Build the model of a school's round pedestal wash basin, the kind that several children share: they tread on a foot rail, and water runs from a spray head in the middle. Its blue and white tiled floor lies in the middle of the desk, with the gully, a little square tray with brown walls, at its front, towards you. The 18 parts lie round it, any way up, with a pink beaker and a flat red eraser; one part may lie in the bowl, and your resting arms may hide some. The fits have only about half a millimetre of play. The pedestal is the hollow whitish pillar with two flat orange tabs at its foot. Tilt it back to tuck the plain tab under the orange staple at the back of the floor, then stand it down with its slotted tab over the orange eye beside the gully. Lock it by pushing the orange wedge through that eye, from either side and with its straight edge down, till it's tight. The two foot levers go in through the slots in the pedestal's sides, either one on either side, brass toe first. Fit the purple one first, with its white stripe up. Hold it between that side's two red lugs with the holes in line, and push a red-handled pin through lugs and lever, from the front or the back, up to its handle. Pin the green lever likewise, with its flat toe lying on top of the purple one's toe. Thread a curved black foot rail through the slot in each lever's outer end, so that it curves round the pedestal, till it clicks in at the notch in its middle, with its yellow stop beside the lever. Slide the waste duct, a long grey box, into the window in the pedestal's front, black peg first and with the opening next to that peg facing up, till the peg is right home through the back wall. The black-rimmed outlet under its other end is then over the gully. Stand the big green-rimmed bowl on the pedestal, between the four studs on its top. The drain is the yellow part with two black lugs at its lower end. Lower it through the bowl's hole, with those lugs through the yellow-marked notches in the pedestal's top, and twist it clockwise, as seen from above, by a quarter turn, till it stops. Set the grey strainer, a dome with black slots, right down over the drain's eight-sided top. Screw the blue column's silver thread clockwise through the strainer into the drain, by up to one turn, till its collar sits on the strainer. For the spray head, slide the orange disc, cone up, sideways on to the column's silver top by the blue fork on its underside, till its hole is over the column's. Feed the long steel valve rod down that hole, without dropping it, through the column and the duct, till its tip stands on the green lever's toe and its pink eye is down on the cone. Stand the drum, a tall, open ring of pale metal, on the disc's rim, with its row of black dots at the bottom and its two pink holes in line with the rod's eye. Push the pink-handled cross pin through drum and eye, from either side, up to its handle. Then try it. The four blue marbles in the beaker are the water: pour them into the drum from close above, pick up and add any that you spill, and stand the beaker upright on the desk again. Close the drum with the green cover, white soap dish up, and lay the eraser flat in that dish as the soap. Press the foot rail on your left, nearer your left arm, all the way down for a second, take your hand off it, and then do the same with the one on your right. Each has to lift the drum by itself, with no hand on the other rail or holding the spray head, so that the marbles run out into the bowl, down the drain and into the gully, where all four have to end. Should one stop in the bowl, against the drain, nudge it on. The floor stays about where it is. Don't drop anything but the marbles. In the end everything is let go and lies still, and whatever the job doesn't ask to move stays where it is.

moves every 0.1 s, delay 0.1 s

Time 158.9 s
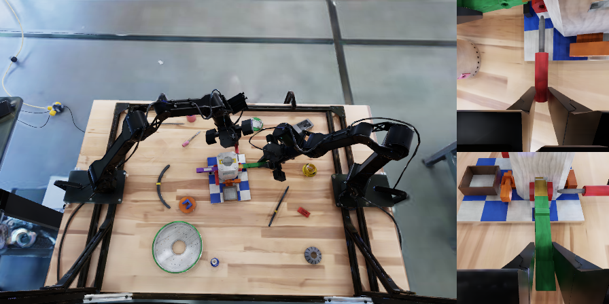C565 R532749351430570490487502599016 L511749372537590478407536490012

R495500500
R494499499
R497500500
R497499500
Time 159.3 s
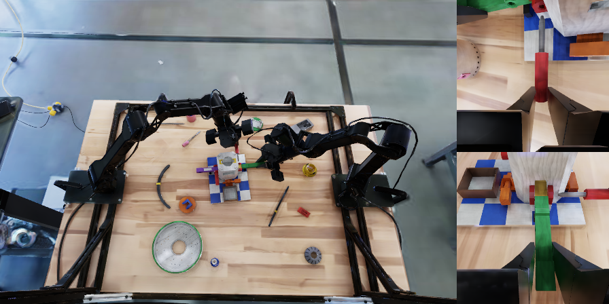C565 R530749350430570490487502599016 L511749372537590478407536490012

R496499499
R495499499
R495500500
R497500500
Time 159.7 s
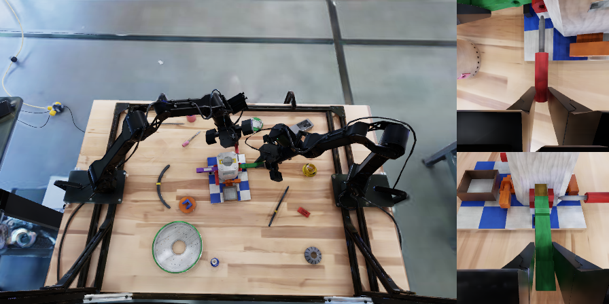C565 R529749350430570490487502599016 L511749372537590478407536490012

R497500499
R495499500
R494499500
R495499500
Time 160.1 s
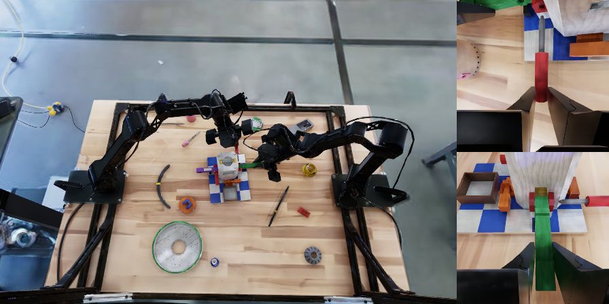C565 R527749350430570490487502599016 L511749372537590478407536490012

R497499500
R496499500
R495500500
R495500499
